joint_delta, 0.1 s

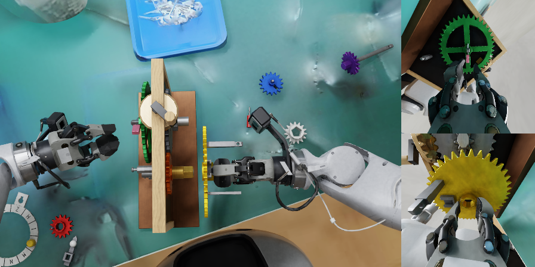R joints -79 -49 42 -81 33 -33 40, 294 -44 119, 28 96 -1, 0 -1 -100, 36. L joints 43 -53 -24 -52 -67 10 -70, 421 130 150, 6 -97 -22, 69 -12 72, 17. Camera 233 5 946, 17 -5 -98, -30 -96 0

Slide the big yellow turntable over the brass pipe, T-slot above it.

R501487506497490507502464 L500500500500500500500499
